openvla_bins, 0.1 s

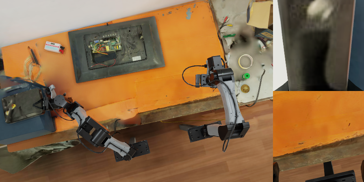R 376 -42 1245, -1 11 99, 100 4 0, 98. L -548 79 1272, -99 9 7, 9 17 98, 37. Camera 1408, 0 -11 -99

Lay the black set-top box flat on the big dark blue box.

128 128 128 128 128 128 255 129 128 130 128 128 128 0
